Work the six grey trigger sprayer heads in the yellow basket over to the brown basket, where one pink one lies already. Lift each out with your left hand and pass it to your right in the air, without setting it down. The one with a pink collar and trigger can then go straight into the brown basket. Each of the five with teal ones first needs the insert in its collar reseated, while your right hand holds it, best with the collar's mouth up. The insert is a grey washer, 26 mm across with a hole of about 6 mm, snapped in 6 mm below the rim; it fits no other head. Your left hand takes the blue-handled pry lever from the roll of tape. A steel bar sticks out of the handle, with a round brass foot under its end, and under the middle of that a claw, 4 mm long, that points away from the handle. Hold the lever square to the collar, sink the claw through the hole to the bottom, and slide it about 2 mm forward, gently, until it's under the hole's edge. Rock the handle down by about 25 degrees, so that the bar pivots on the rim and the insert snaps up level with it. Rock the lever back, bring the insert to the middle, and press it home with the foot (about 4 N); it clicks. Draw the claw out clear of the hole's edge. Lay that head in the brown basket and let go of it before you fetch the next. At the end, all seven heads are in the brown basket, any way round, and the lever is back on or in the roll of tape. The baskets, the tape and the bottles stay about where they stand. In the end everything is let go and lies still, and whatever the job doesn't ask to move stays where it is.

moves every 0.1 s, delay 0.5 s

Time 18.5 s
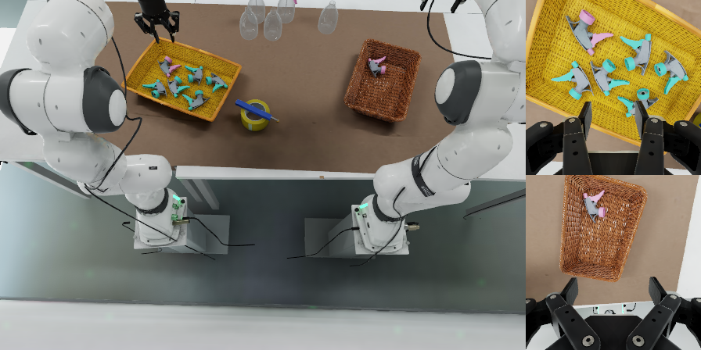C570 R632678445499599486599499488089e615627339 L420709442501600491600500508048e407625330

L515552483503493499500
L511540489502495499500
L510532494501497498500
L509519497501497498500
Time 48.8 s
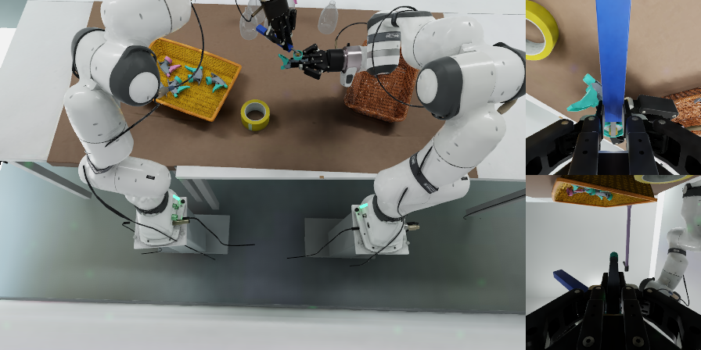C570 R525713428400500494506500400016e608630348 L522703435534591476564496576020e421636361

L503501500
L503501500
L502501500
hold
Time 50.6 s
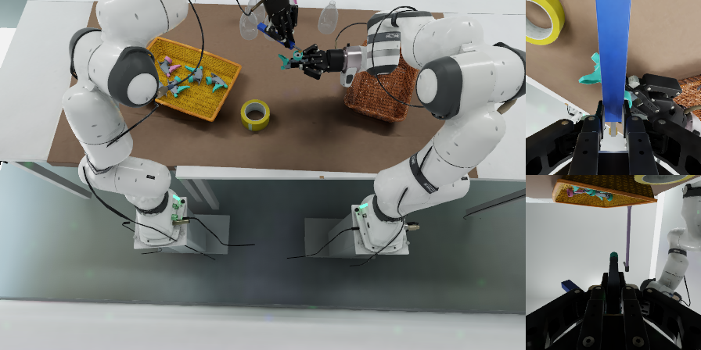C570 R525714428400500494506500400016e608631349 L522695429537588471565498576020e420634357

R569501499491498494490 L470593464505498502490
R578499496485498489490 L474591469505499501490
R578495492479498482490 L478579475505499501490
R574489489476499477490 L481569480505500500490
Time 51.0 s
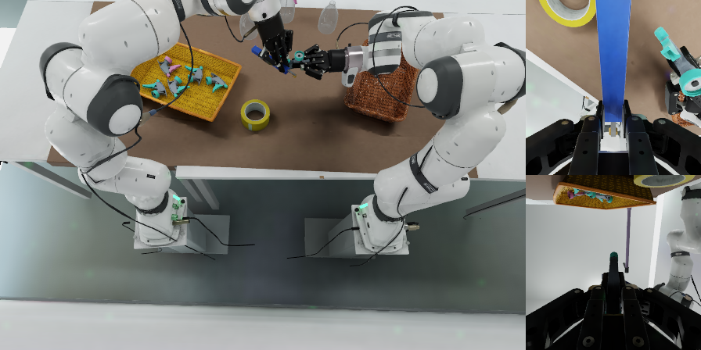C570 R527715429400502494506500400016e609631349 L517701407535588469566500575020e417627338

R569485486474500473490 L486552488505500500490
R566484484473502471490 L490541494504501500490
R565485484474504470490 L493529499504501500490
R566488485474507469490 L495522501504501499490
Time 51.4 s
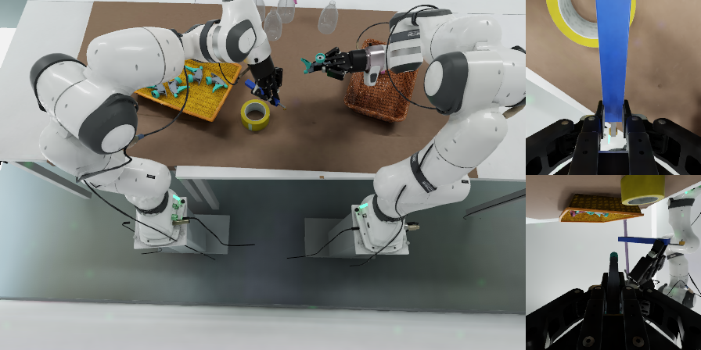C570 R548719429401510491507488401016e613630348 L511728395534589470565501576020e416626330

R567494485475509468490 L496515502504501499490
R567499486476511468490 L496511501503501499490
R562513487478513469490 L496508501503501500490
R556525489480514469490 L496506501504501500490
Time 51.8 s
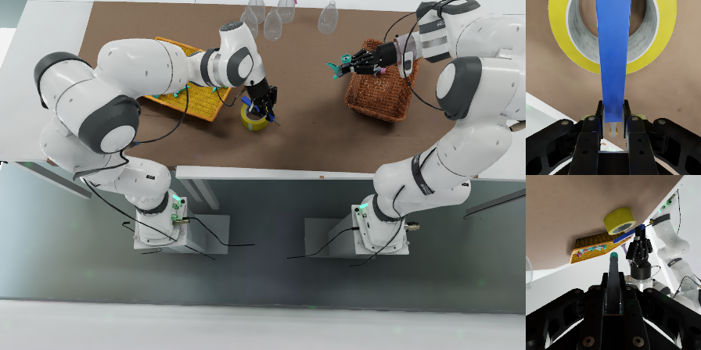C570 R572719425408535485499458409016e617627340 L508743391533590472564500577020e417626331

R544544491484513472490 L496505501504501500521
R534558492486512475490 L496505501504501500521
R522565492491509483490 L495505500503501500521
R513569491493506490490 L495504500502501500512
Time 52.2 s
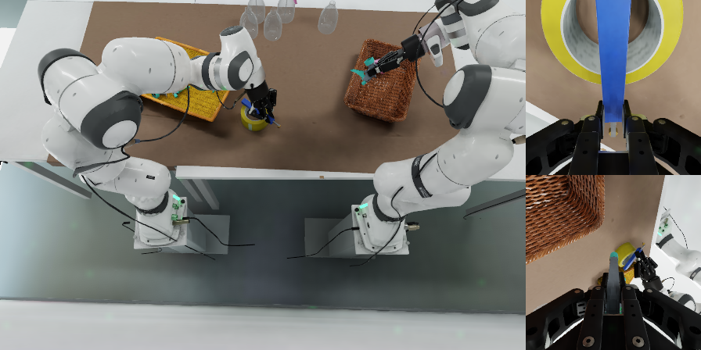C570 R594719421423560479473439425016e617626333 L508746391534590471564500577020e417626333

R507560491496503496490 L494493501
R505550491497501498490 L494483502
R502535493 L486467509501499501500
R501524494 L478453514500498501500
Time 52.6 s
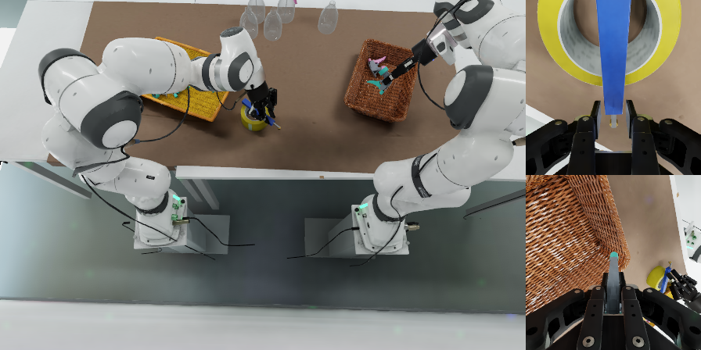C570 R610731419441577477445440442016e618626333 L508747391534590473564499577035e417626333

R499513495502497501490 L461452526499490506500
R497506495502497502490 L448458537498483511500
R497502495502498502525 L438473543497474516507
R496501495502498502525 L436485545497468520507
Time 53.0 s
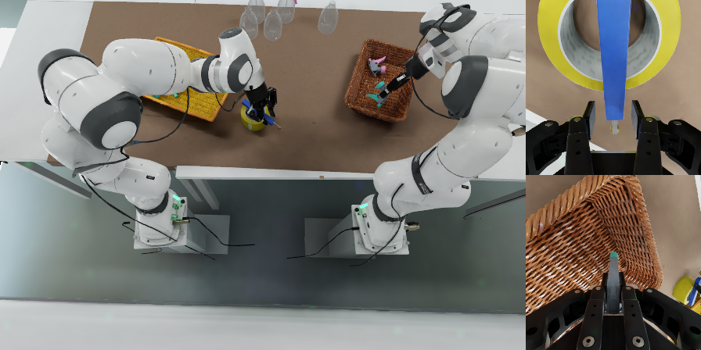C570 R614749418445580476438441449016e619628340 L507747392534590474565498576041e417626332

R496501495502498502525 L437493544497465521507
R496501495502498502516 L438496543497463521500
R500495497 L438495543498462520500
R505488500 L438495544499461519500
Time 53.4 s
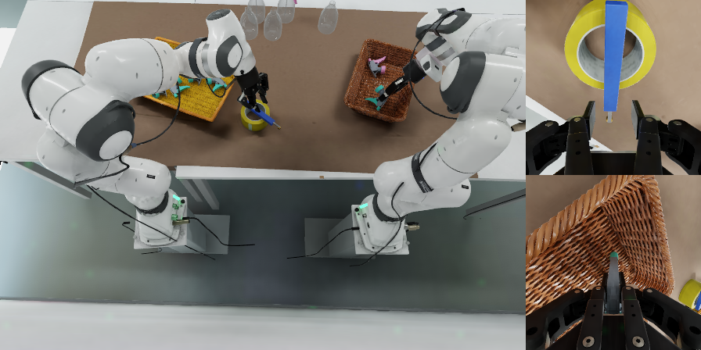C570 R615753418445580475437441449016e620629343 L498736400533592478557499582041e414625326

R512471504 L438498545501461518500
R519455508 L439501546502460517500
R522440509 L441511546503463515500
R522433508 L445521547503467513500
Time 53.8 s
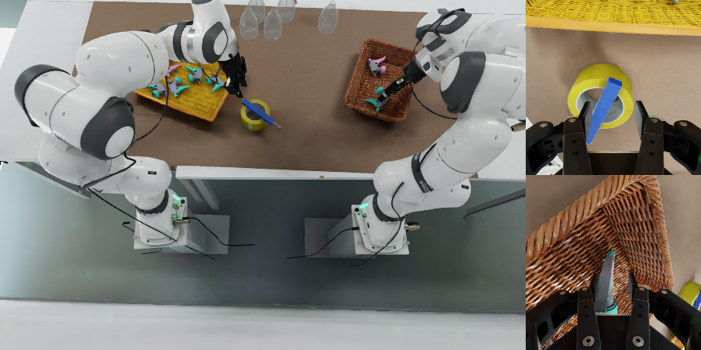C570 R615753418445580475438441448041e620629343 L480734414523596487525507597048e414625325

R518439506 L455531541502476509500
R513447503 L463537536501483506500
R508466501497501498500 L474535528500490504500
R504481499496501498500 L480530521500493503500
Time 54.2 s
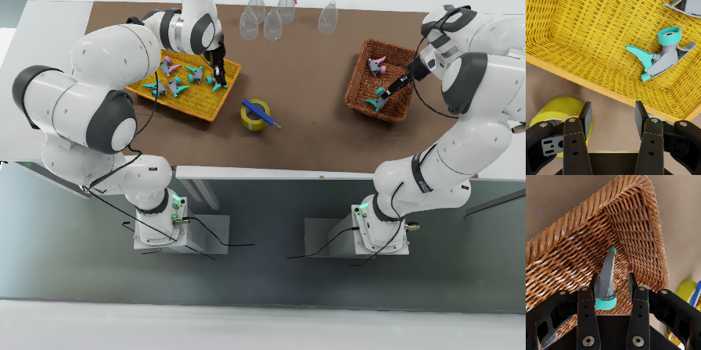C570 R618748419444580476439441447041e620628341 L462734427510599496485506599048e413625327

R503491497496501499500 L486518515500495503500
R502495496496500499500 L490508511500496503500
R502495497496500499500 L491501508500497504500
R502495497496500499500 L492498508500497504500
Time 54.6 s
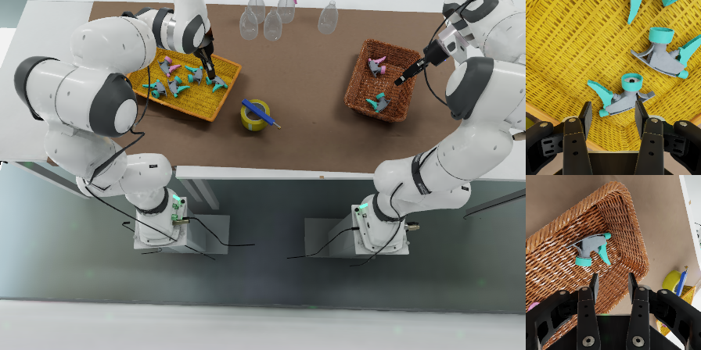C570 R623731422444580478440442445041e620627337 L450742438503600501462501593048e412626335

R502495499497501499500 L492497508500497504500
R502496500 L492498507500497503500
R501498501 L494499506500498502500
L495500503
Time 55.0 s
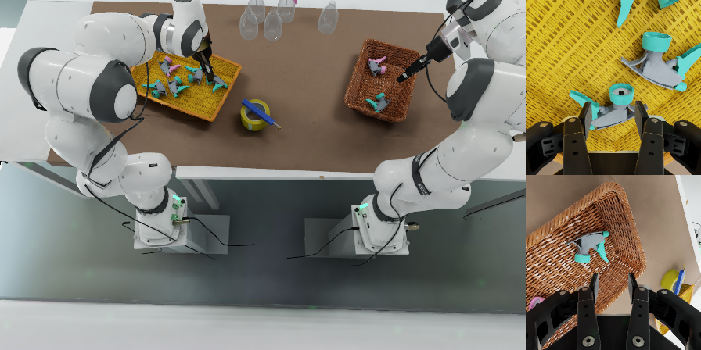C570 R623729422444580477440442445041e620627336 L447749440504600500460501592048e411627341

L497501501
R499502501
R499502501
hold
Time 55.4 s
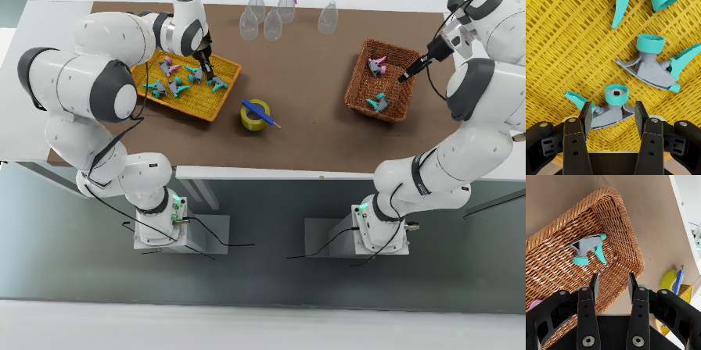C570 R624728421444580476439441447041e620627336 L446748442502600502459499591048e411627342

hold
hold
hold
hold
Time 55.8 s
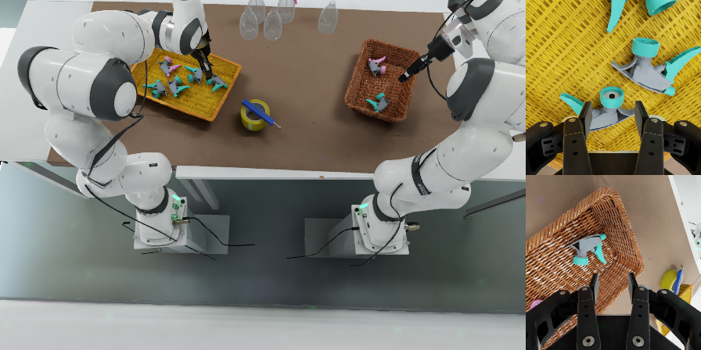C570 R624727421445580475439441447041e620627336 L445748443501600501458500591048e410627342

hold
L501508499
L501517499
L501528500
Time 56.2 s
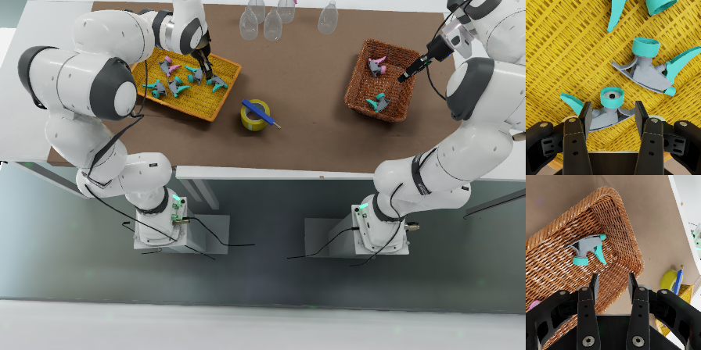C570 R623728421445579475439441447041e620627336 L445748443501600501458500591048e410627343

L501537501
L502536501
L503531501
L502520501
L501511501
L500504501
hold
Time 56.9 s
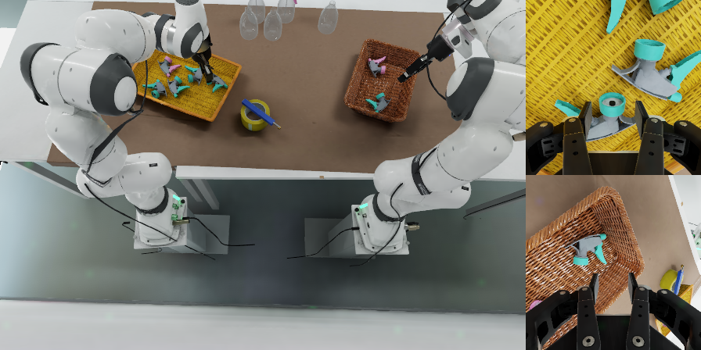C570 R624728421445579475439441447041e620627336 L445754442500600500458500591048e410628347

hold
hold
L499502500502500500460
L499502498501500501460
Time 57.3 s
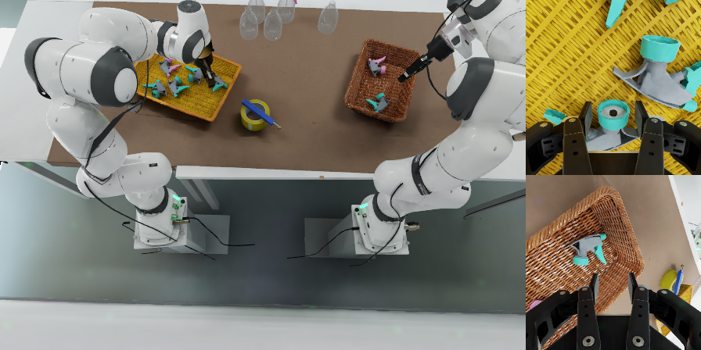C570 R624728421445579475439441447041e620627336 L446760442501600499458502591048e409630351

L499501498500500501460
L499500498500500501469
R493495500 L499500498500500500469
R487490501 L499500498500500500469
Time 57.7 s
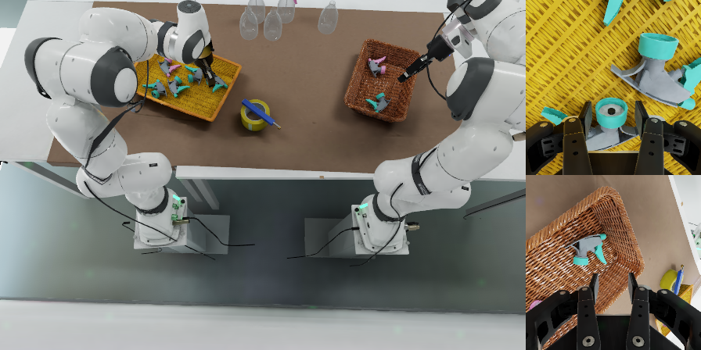C570 R624728421445579475439441447041e620627336 L446760443501600500458501591047e409630351

R471477502499499502500 L499492498
R456465503498499503500 L499483498
R438454502496498507500 L499461498
R427449502495497511500 L500441498
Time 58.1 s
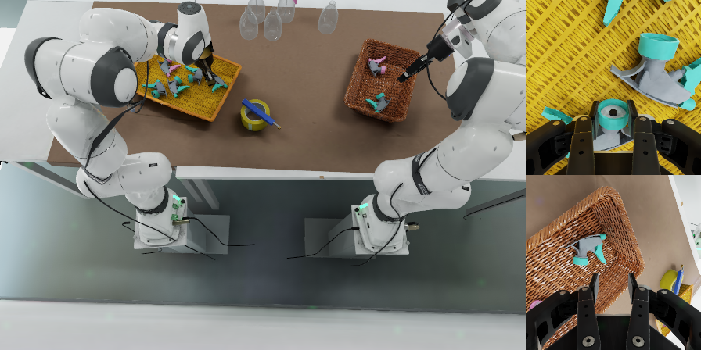C570 R623728421445579475439441447041e620627336 L446761443501600501458500591032e409630351

R420454501493497514500 L506421496500506498490
R418462502492496515500 L512410494501514496490
R417473502490496516500 L525417489504528492490
R416482504490495516500 L534429485507538490490
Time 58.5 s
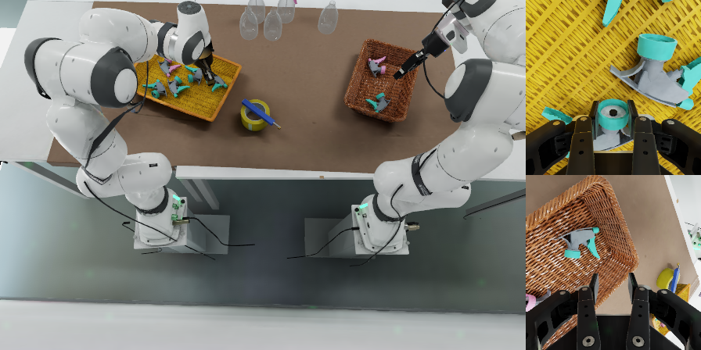C570 R616724423445579473440440447041e619626336 L445760443500600501458499591032e409629350

R416489507489495517500 L545449480509546489490
R416492508489495517500 L551463477511549490490
R416493509488495517500 L555476475513551491490
R416492509489495517500 L557483476516551492490
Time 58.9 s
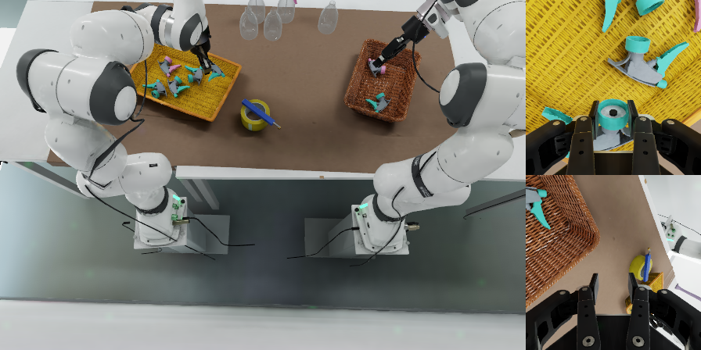C570 R593711424437570466450431448041e616626336 L446740443500600503464497593032e411626338

R416491508489496517500 L557486476518550493490
R416491506489496516500 L557486476520550494490
R419494500491497514500 L558485476520546496490
R421498495493498512500 L559484476519542497490
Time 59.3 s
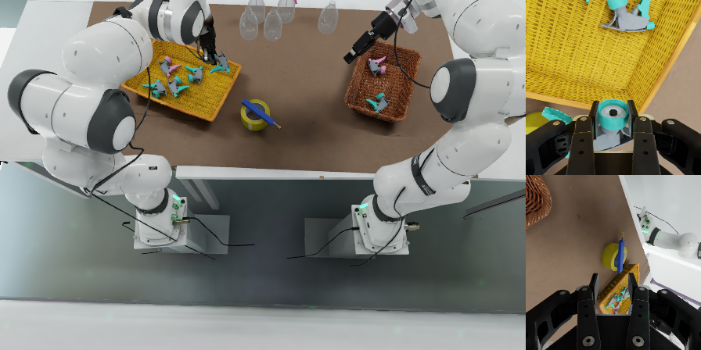C570 R567708426430557457464420452041e613628343 L459724439512599511507488599032e413625324

R432503490495499508500 L557484477514530497490
R443505486497501505500 L554484478510520497490
R459504487498502503500 L544487483505512498490
R470502488499503503500 L537489486503507498490
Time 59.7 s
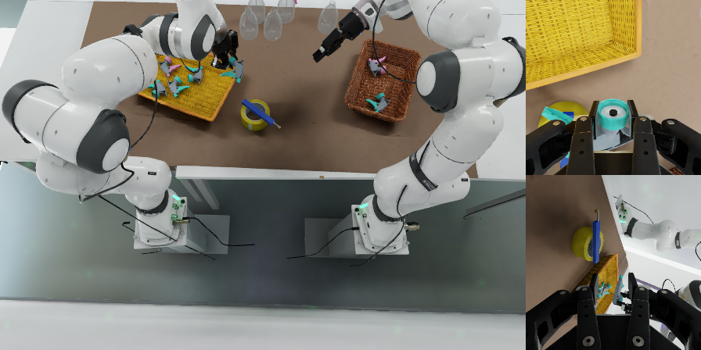C570 R541708427425542449479412458041e609633353 L476720432525595519553470579032e412625317

R484499492498503503500 L524490493501505498490
R492497496498504503500 L516491498500503498490
R497496499498504503500 L510493500
R498496500499504503500 L509494501
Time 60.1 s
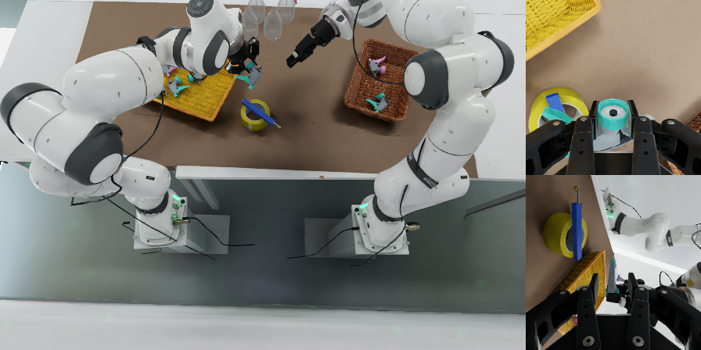C570 R520711423425535444486409461041e605636358 L492717425533591524572460556032e410625314

R498495500499504503500 L508494500
R498495500499504503500 L508494500
R500496499499503502500 L508495500
R501497498 L506498500
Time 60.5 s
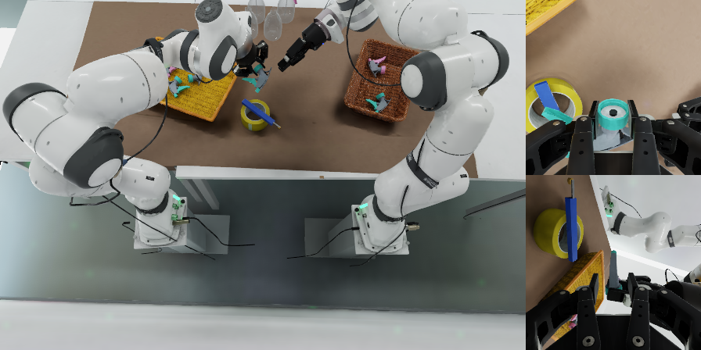C570 R515712421425535444487409461041e603636358 L498716422534591524575458552032e411625313

R502497498 L503500500
R501497498
R500497498 L499502501
L500502501
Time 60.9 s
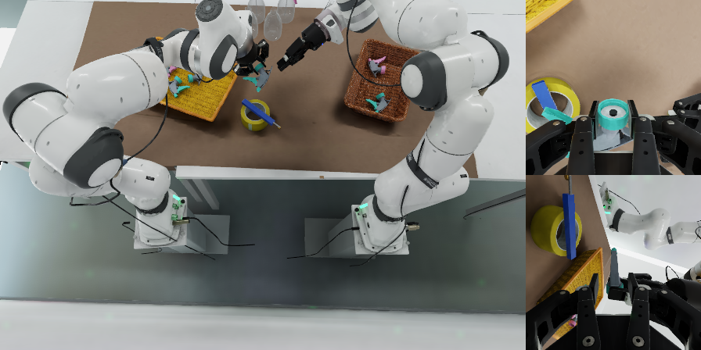C570 R514712421423533445487408463041e603636358 L499715423535590525574457552032e411625313

hold
hold
R500502501
hold
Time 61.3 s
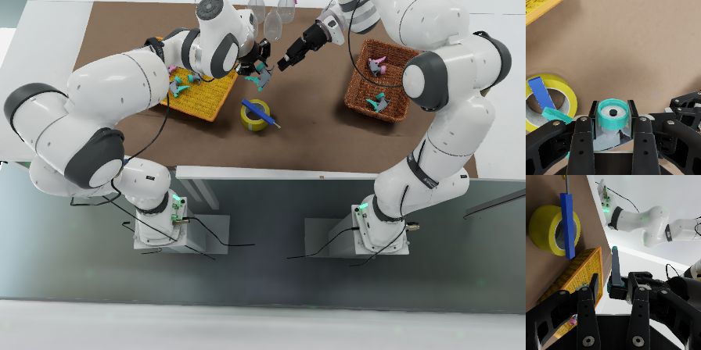C570 R514711421422532446487408463041e603635357 L500714422535590524574457552032e411625313

hold
hold
hold
hold
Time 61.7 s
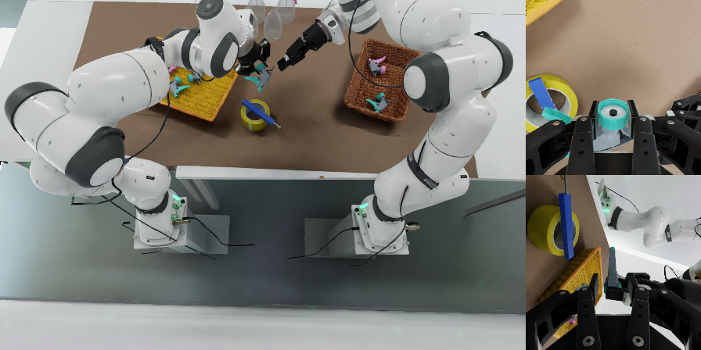C570 R514710421422533446487408463041e604635357 L500715422535591523575458551032e412625314

hold
R494504497
R488507493
R478510486500501501500
R471513481
R469514478
R470513478
R477509483
R483505487
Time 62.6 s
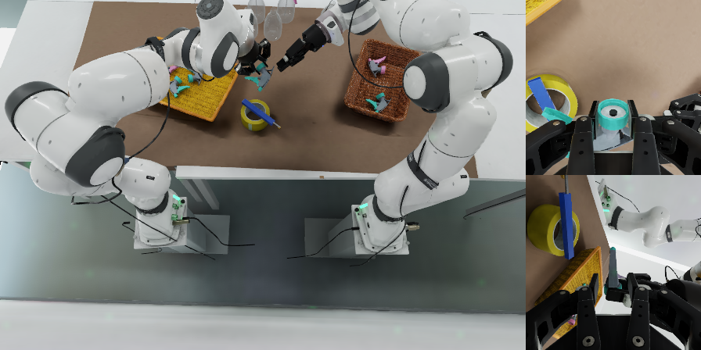C570 R513711420422532447487408463041e603635357 L500715422536591523575458551032e412625314

R490502493
R495500496
R497499498
R498498498
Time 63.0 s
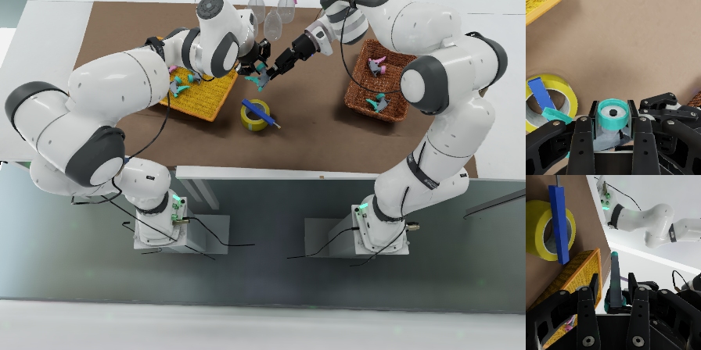C570 R504716414422532447488408463041e601635356 L500715422536591523575458551032e412625314

R497498498500501500460
R497498498500501500460
R498499498501501500460
R499499498501500500477
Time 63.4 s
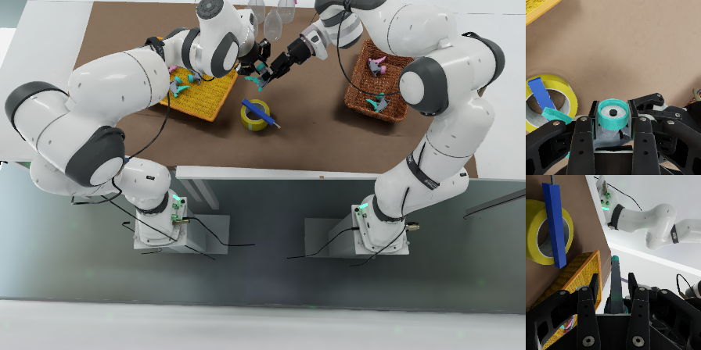C570 R501717412422532447488408463041e600635356 L500715422536591523575458551032e412625314

R500500498501500500486
R500500498500500500486
R500500498500500500486 L500498500501499500516
L500498500501499500516
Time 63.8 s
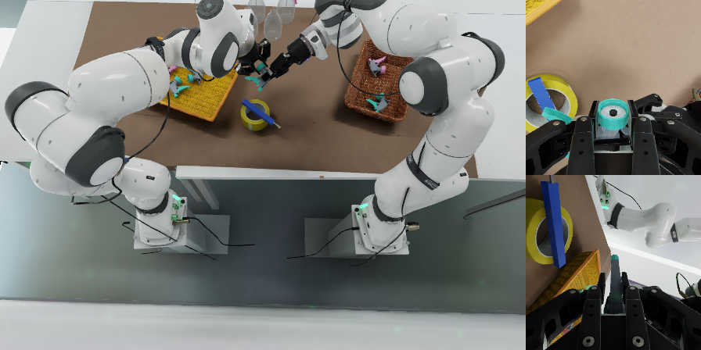C570 R501717412421531447488408463019e600635356 L500715422535591523575458551032e412625314

L497491498501499500516
L494484496501499500509
R501498501 L487473489
R502499503 L482465483499499500500
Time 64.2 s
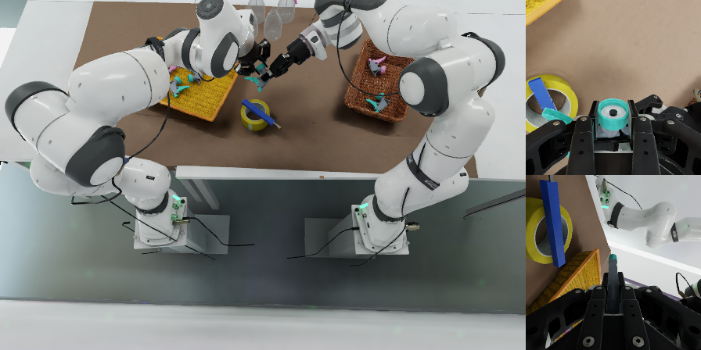C570 R501717412421532448488408463015e600635355 L500715422535591523575458551032e412625314

R501499502 L479475472496499500500
L479490462493498499500
R506497505 L481513455487497499500
R512494509 L482532451482496498500
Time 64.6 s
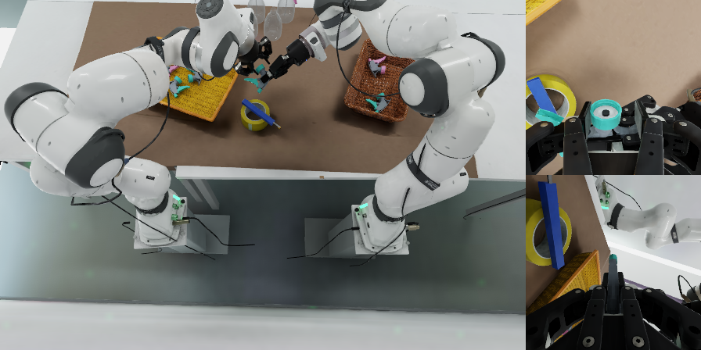C570 R500717411421532447488408463015e600634355 L500713422536590524575457551048e411626312

R524490517505500505490 L485544451479494498500
R534486523510500511490 L488548453477493499500
R536486523523502522490 L498549459476493500493
R533488521534504532490 L509550466474492500493
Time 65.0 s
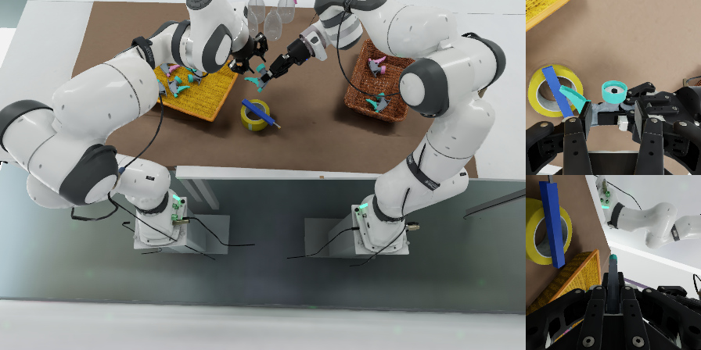C570 R501717412421532448488408463015e600634355 L497705416536591521574459553048e409627305

R529492514542507536490 L523552475474492501494
R527495509547509536490 L532555482474493501500
R524498507549511532490 L537553488479494502500
R523499507550513529490 L540549492484495501500
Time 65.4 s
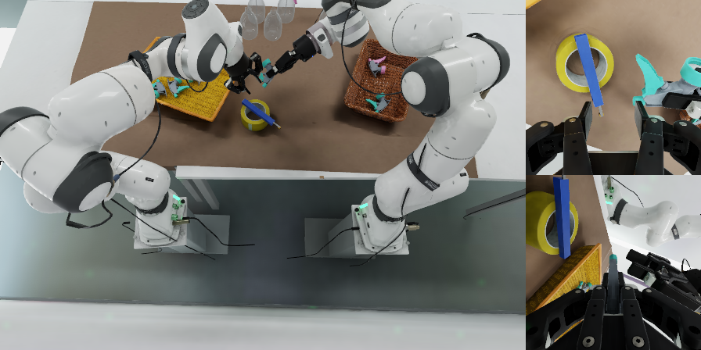C570 R506715417418531452492411455015e602634354 L493716402537593504571469563047e407627303

R521500507544513522490 L535539496490496501500
R519500507538513517490 L529531496493497500500
R517500508527510511490 L519518498496497500500
R516499508519506508490 L511509499497497500500
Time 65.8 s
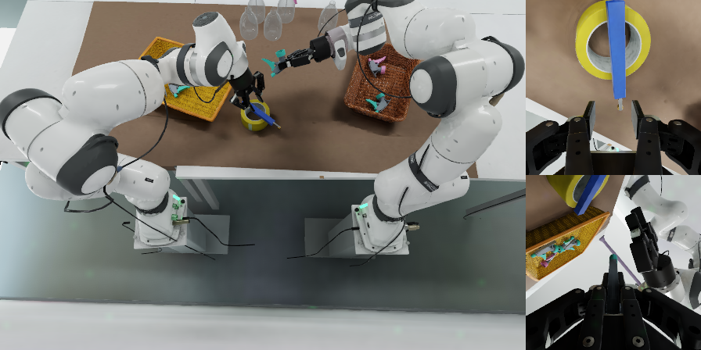C570 R515713424406517470515441420015e606632351 L497730394536592485568485572041e409626312

R510497505511503504490 L506504500498497500500
R505494503506501503490 L504502500499497501500
R501493501503499503490 L504503500499497501500
R499493500 L503503499499497501500
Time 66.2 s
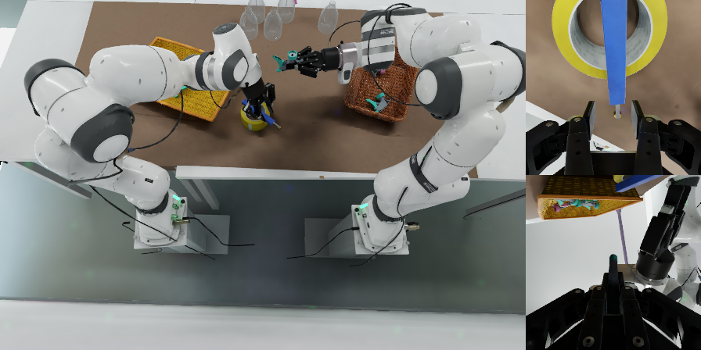C570 R521714427401504489510486401015e608631349 L506742391535591477567493574041e414625326

R499493499 L503503500
R499493499 L502504500
R500493500 L501503501
R500495501 L500503501
